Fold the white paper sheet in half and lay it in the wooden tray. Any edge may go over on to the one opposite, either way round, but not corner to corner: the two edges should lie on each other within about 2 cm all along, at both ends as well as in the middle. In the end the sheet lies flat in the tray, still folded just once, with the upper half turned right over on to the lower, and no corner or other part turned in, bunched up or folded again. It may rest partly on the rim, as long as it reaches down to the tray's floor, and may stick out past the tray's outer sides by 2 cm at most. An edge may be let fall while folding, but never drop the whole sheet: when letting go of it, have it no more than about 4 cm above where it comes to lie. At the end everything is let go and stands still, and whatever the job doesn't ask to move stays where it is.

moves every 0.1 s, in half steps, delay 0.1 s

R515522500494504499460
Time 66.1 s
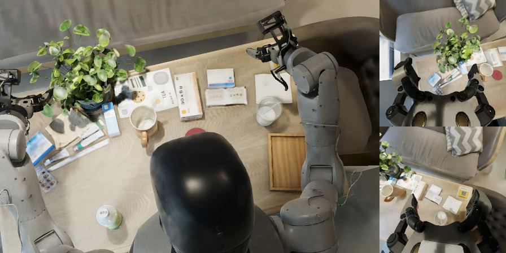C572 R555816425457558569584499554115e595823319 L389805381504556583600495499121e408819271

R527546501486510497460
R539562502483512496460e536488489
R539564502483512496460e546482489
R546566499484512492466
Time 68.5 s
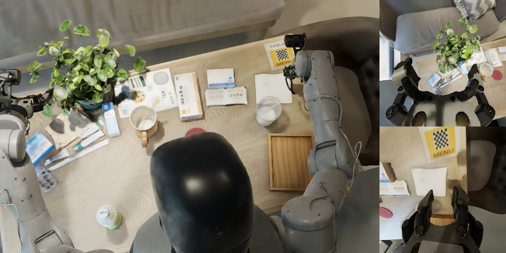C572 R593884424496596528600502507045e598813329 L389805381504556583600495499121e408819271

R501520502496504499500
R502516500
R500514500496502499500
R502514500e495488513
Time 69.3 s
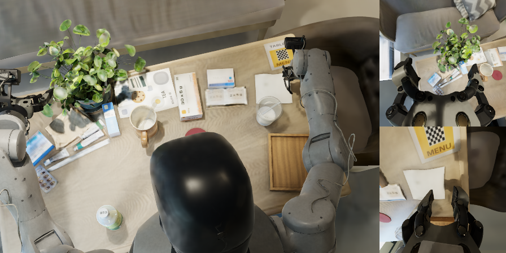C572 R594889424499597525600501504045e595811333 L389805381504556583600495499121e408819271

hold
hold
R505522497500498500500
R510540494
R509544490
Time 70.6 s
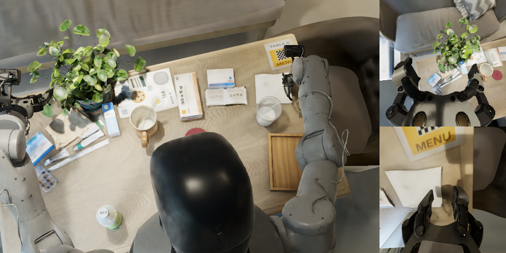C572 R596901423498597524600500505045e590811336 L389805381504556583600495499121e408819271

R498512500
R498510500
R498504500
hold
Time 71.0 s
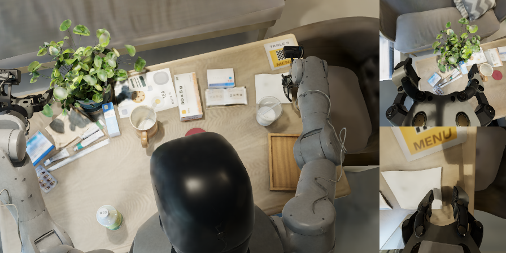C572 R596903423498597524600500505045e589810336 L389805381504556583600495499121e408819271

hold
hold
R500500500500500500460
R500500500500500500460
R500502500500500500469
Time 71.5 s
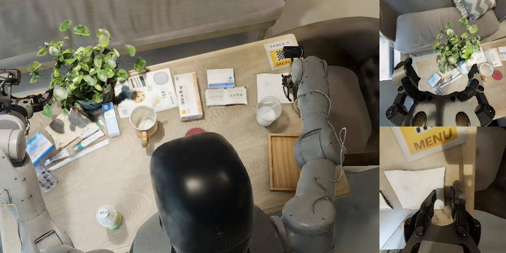C572 R596903423498597524600500505012e589810336 L389805381504556583600495499121e408819271

R500502500500500500489
R500500500500500500493
R500498500500500500493
R500500500500500500493
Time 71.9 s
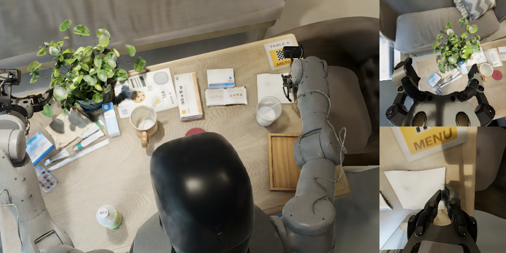C572 R595903423498597524600500505008e589810336 L389805381504556583600495499121e408819271

R502484499
R502468500
R503438505
R503418503
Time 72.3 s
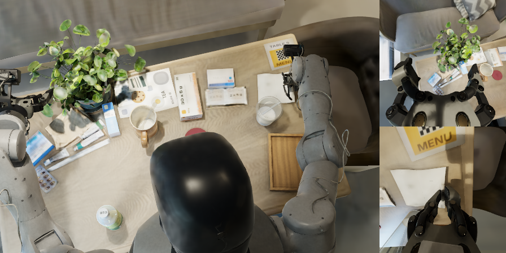C572 R595896422498597523600500505008e593811334 L389805381504556583600495499121e408819271

R504400509
R504392509
R505388512
R507384512
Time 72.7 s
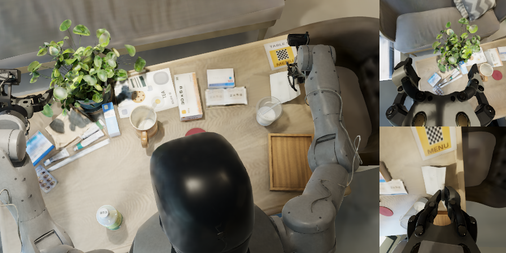C572 R596873423499597523600500505008e599808332 L389805381504556583600495499121e408819271

R503428511
R502474509
hold
hold
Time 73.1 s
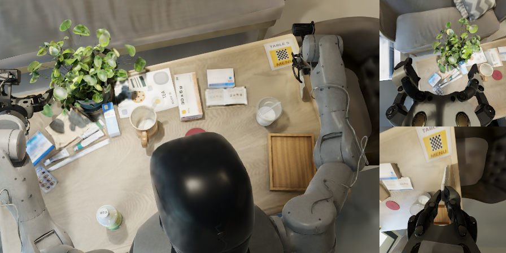C572 R596867425498597524600500505008e601806333 L389805381504556583600495499121e408819271

hold
hold
hold
hold
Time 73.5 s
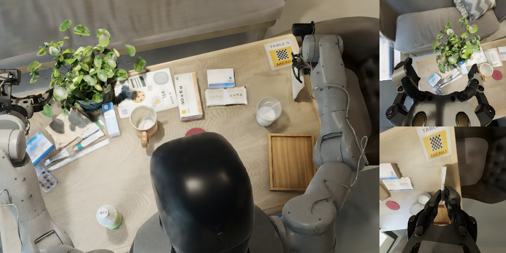C572 R596867425498597524600500505008e601806333 L389805381504556583600495499121e408819271

hold
hold
hold
hold
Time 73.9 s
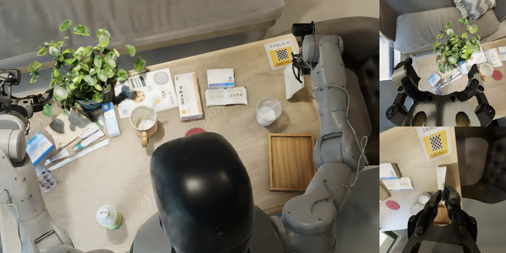C572 R596867425498597524600500505008e601806333 L389805381504556583600495499121e408819271

hold
hold
hold
hold
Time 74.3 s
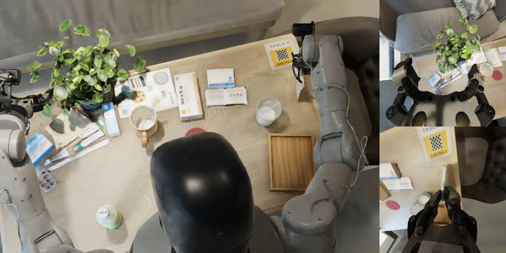C572 R596867425498597524600500505008e601806333 L389805381504556583600495499121e408819271

hold
hold
hold
hold
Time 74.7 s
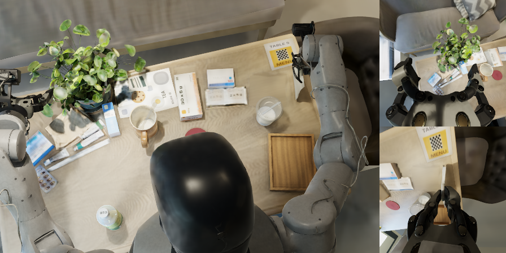C572 R596867425498597524600500505008e601806333 L389805381504556583600495499121e408819271

hold
hold
hold
hold
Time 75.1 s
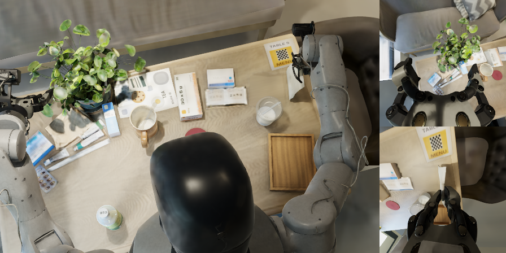C572 R596867425498597524600500505008e601806333 L389805381504556583600495499121e408819271

hold
hold
hold
hold
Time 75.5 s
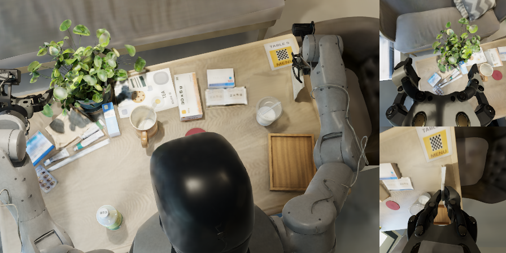C572 R596867425498597524600500505008e601806333 L389805381504556583600495499121e408819271

hold
hold
hold
hold
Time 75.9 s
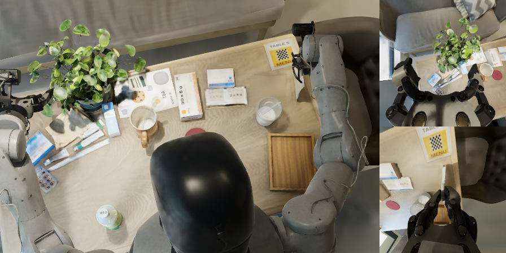C572 R596867425498597524600500505008e602807332 L389805381504556583600495499121e408819271

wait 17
R502486478
R505474456
R513472441
R515476434e574484445
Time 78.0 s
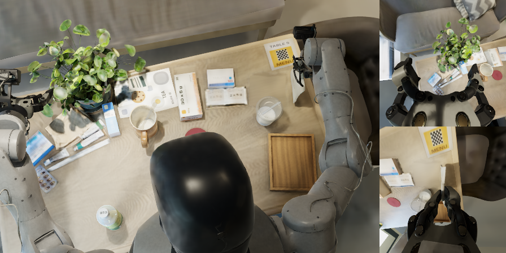C572 R597863417498597524600501505008e609807327 L389805381504556583600495499121e408819271

R515480436500502498493e576470447
R526484432500502494493
R520486429
R517488432
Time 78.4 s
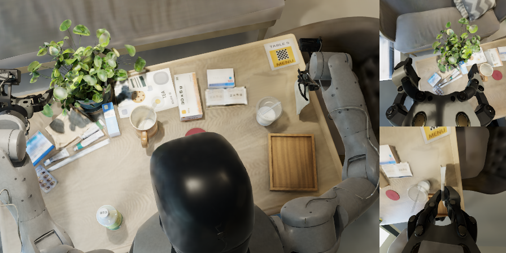C572 R599858402498597524600501503008e623800314 L389805381504556583600495499121e408819271

R517492432e562438446
R517494428e563416446
R527496426498500493493
R523498427
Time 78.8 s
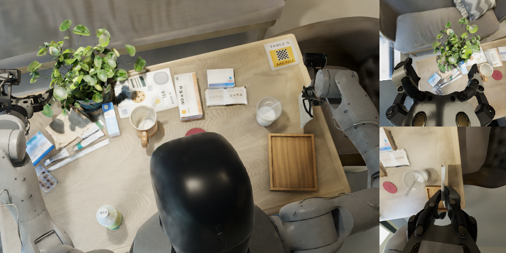C572 R600856390497597525600502502008e632791305 L389805381504556583600495499121e408819271

R519502424499500496493
R520508423498500493493e512524431
R514516413e502558414
R510520412
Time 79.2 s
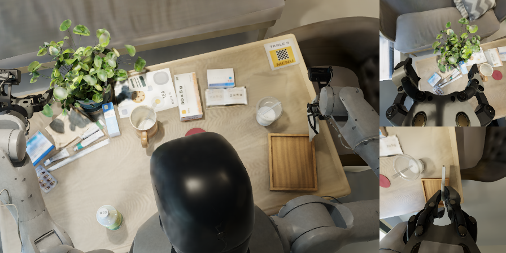C572 R604856376500597525600499502008e636788292 L389805381504556583600495499121e408819271

R505516423
R502518428500504502493
R502520428e496502427
R500522428e499488432
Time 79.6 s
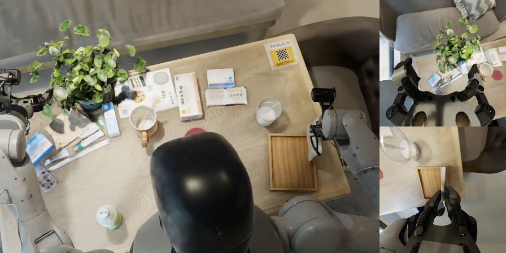C572 R604859362499597526600501501008e635794276 L389805381504556583600495499121e408819271

R501528430
R497534433498502500493
R479542460
R464552487e508488518
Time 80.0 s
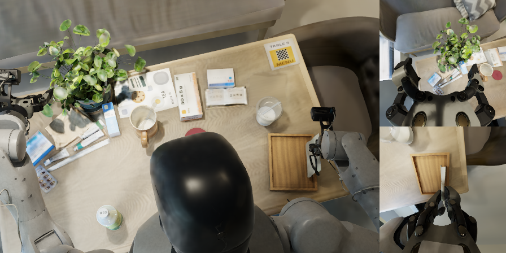C572 R602867351500597525600500499008e634793268 L389805381504556583600495499121e408819271

R453552498e512490540
R452548496
R447544499
R446542503
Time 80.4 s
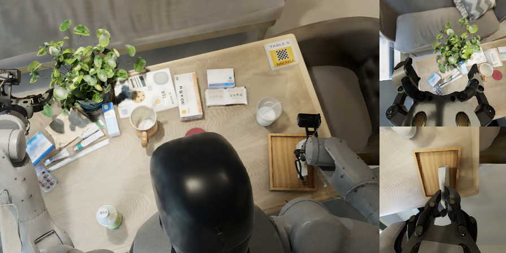C572 R591876350500597525600500499008e635794275 L389805381504556583600495499121e408819271

R448542503
R451542504
R468540504e482542514
R484536506e480544497
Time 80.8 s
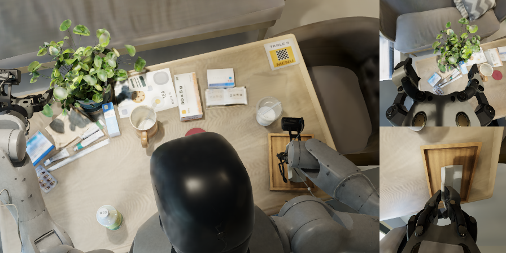C572 R584885350500597525600499500008e634797281 L389805381504556583600495499121e408819271

R508526502
R531516500
R548518498
R550522496
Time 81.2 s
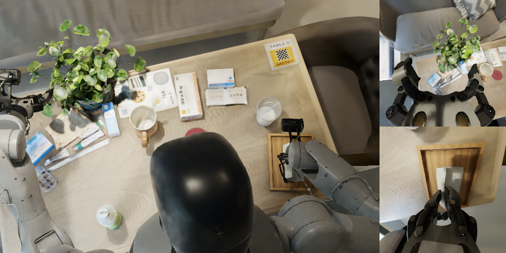C572 R590888351499597525600500501008e633800278 L389805381504556583600495499121e408819271

R534516496e496506476
R526516496e493510480
R523520498
R525522498
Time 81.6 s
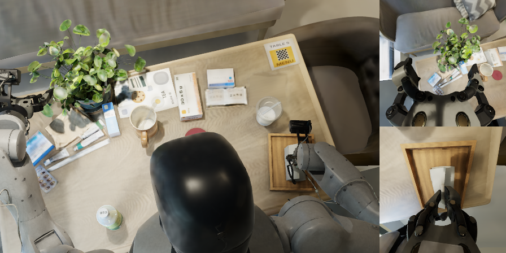C572 R595892350500597525600500500008e632801274 L389805381504556583600495499121e408819271

R517516498
R513514499
R511512499
R511514499
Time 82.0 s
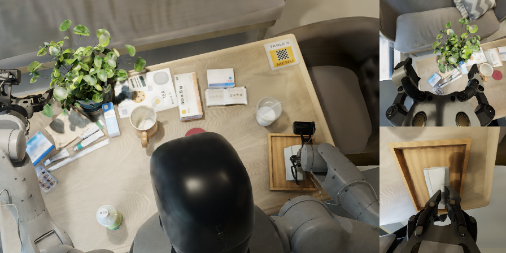C572 R597894351500597525600500500008e632801273 L389805381504556583600495499121e408819271

R509514498
R509514498
R506512500
R504508499
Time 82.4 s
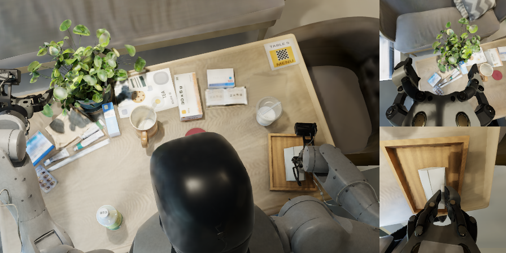C572 R599896350500597525600500500008e632801273 L389805381504556583600495499121e408819271

R500504500
hold
hold
hold
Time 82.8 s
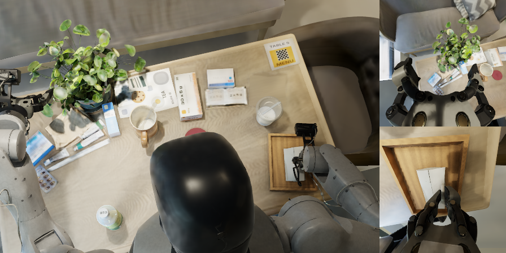C572 R599897350500597525600500500008e632802273 L389805381504556583600495499121e408819271

hold
hold
hold
hold
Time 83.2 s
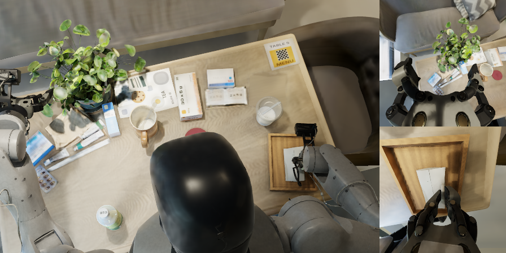C572 R599897350500597525600500500008e632802273 L389805381504556583600495499121e408819271

hold
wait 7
R500500500500500500529
R500500500500500500529
R500500500500500500522
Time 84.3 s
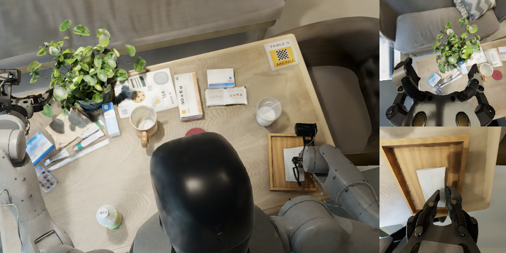C572 R599897350500597525600500500031e632802273 L389805381504556583600495499121e408819271

R500500500500500500506
hold
hold
hold
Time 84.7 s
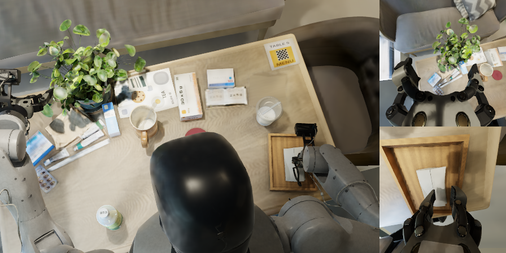C572 R599896350500597525600500500036e632801272 L389805381504556583600495499121e408819271

R500480500
R500460500
R500434502
R500420500
R500418500
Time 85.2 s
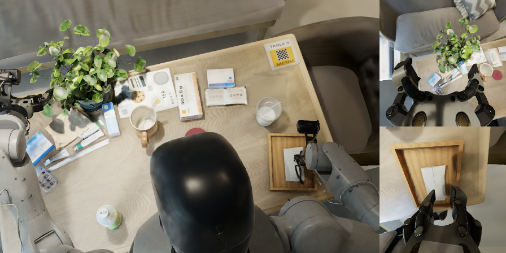C572 R599885350500597524600500500036e633798271 L389805381504556583600495499121e408819271

R500424500
R500456500
R500486500
R499500496
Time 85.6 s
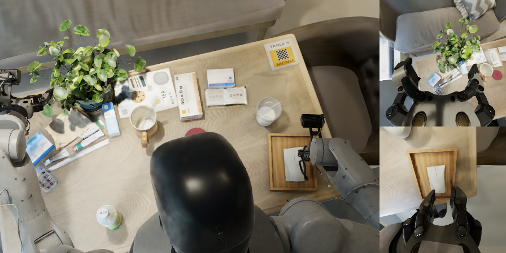C572 R599876350500597525600500500036e634795269 L389805381504556583600495499121e408819271

hold
hold
hold
hold
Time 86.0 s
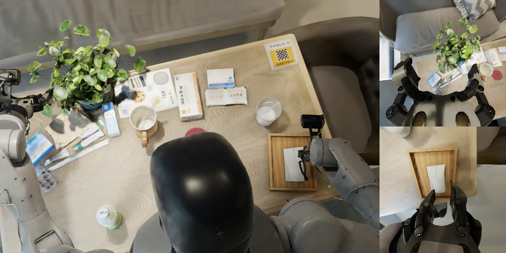C572 R599876350500597525600500500036e634795269 L389805381504556583600495499121e408819271

hold
hold
hold
hold
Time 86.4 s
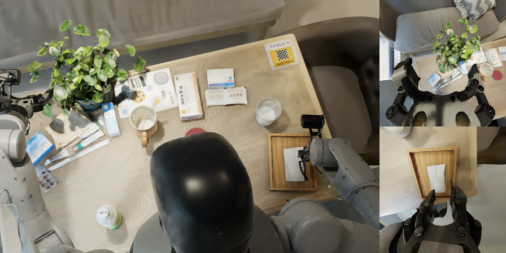C572 R599876350500597525600500500036e634795269 L389805381504556583600495499121e408819271

hold
hold
hold
hold
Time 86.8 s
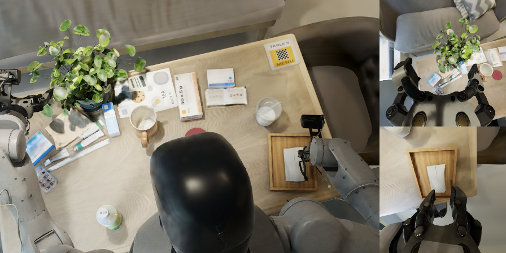C572 R599876350500597525600500500036e634795269 L389805381504556583600495499121e408819271

done
